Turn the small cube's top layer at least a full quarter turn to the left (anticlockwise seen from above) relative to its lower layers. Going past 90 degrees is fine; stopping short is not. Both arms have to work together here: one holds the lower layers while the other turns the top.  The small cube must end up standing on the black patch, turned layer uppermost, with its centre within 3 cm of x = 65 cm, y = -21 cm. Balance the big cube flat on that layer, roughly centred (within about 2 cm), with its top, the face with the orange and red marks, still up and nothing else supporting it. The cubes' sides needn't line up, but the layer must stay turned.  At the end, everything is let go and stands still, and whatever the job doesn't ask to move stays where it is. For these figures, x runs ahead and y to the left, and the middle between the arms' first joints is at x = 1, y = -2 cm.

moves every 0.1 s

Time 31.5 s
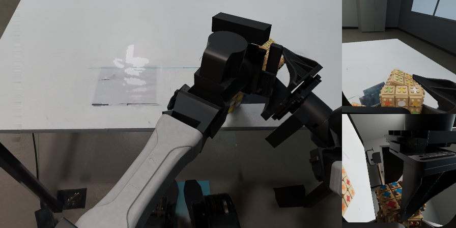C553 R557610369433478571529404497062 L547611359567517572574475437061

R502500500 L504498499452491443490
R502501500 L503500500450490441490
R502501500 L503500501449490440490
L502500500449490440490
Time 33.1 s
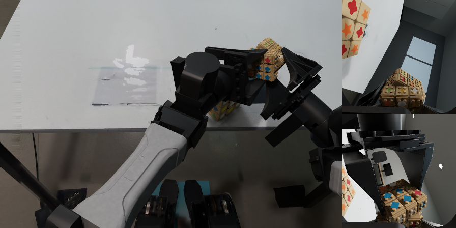C553 R557611369434478571530404498062 L551607356566510574482406530061

L498505501
R499498499 L498504501
R499498499 L498504501
R499498499 L498504501
R499498499 L498504501
R499498499 L499504501498499501514
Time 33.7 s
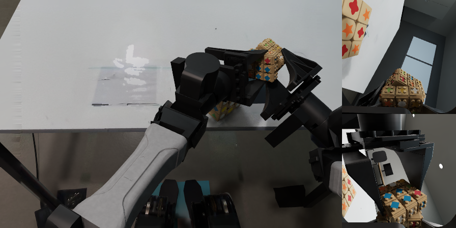C553 R557611369434478572530404498062 L551607356566511574482406530062

R499498499 L499504501498499501514
R499498499 L499504501499499501511
hold
hold
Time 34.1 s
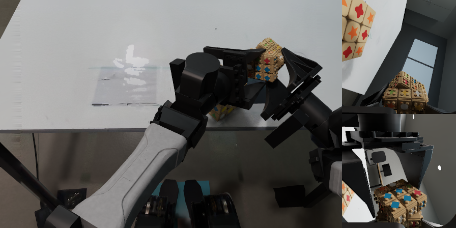C553 R557610369433478571528404496062 L551608357565513575482407531074

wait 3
R501501502 L496499494
R503501503 L492498489
R505501506 L488496484
R511501510 L486494482
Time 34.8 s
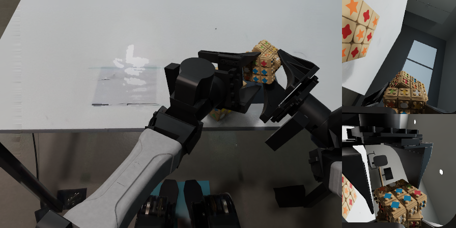C553 R555610368429479568527404498062 L547609354564513576482407532074

R515501514499504502490 L486492479
R518500517499505502490 L486491477501503500500
R526506519493505507490 L486489476502504500500
R532511520485505512490 L486487475503504499500
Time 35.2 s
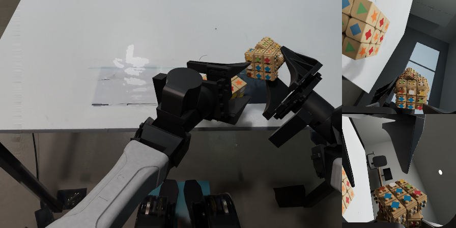C553 R558609370430477568528404497062 L541611348563517576483408535074

R531522519478503516490 L483485482506504499500
R528530520473501519490 L481484489508505498500
R526537521470500520490 L482485499511507499494
R525541521468499521490 L483489505513509499494
